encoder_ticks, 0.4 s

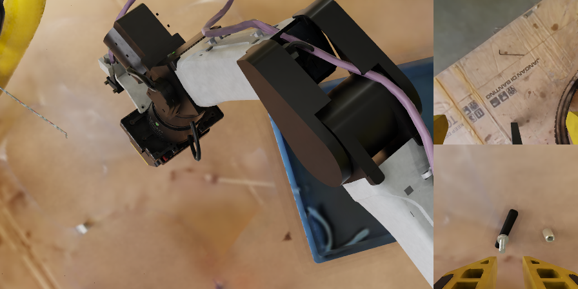R joints 39 174 103 -21 0 2, 317 -200 50, -3 -2 -100, 61 -80 0, 20. L joints 13 78 99 -84 6 10, 275 503 658, 46 -1 -89, 1 -100 2, 94. Camera -9 2 1289, 25 -21 -95, -2 -98 21
2496,4023,3217,1806,2048,2071,20,2191,2932,3171,1088,2119,2165,94

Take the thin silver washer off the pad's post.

2510,4029,3212,1830,2050,2078,20,2191,2932,3171,1088,2119,2165,94
